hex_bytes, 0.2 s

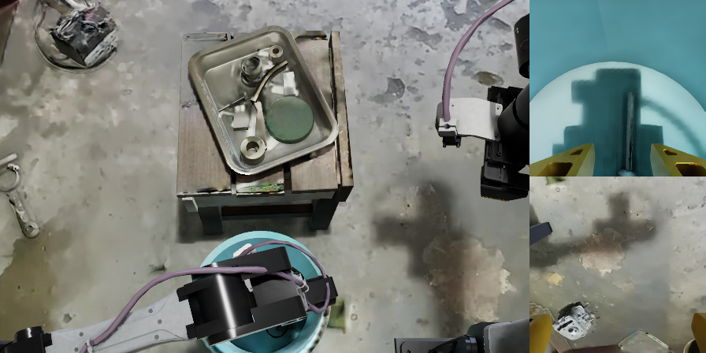R 323 708 271, 1 100 -1, 20 1 98, 91. L -18 1136 142, -28 90 33, 80 3 60, 33. Camera 1201, 0 95 32, 100 0 0

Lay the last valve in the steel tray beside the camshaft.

80080080080080080007A7E480F8327E67FC7FAA5B
